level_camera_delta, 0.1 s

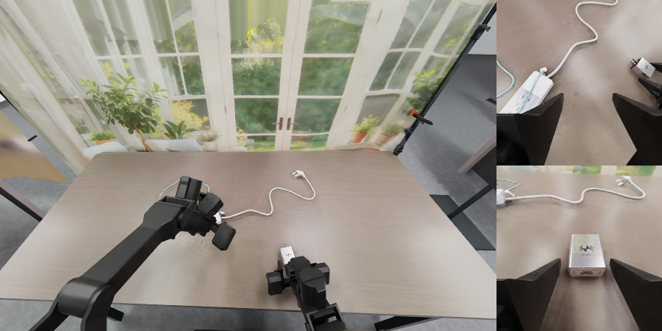R 142 677 241, -14 52 84, 99 0 17, 65. L -81 575 313, 47 82 34, 76 -17 -63, 65. Camera 693, 1 70 72, 100 -1 0

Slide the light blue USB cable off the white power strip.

R500500500501499501499 L491502513502513508499
